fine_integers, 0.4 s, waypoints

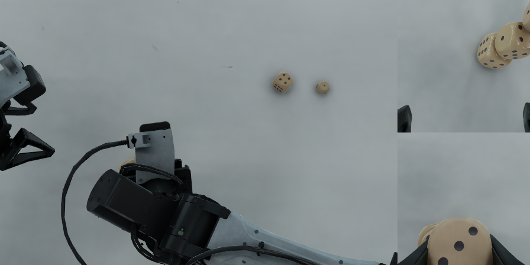R 251 8 142, 64 13 -75, 17 -99 -2, 40. L 309 178 150, 2 -69 -72, -84 -40 36, 92. Camera 48 7 972, 29 -9 -95, -2 -100 9
25064,753,14160,-28599,-2254,-10654,3971,30857,17816,14997,21403,-11570,4882,9171

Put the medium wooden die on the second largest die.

24863,2357,17018,-26256,-2633,-14799,0,30857,17815,14997,21403,-11580,4877,9272
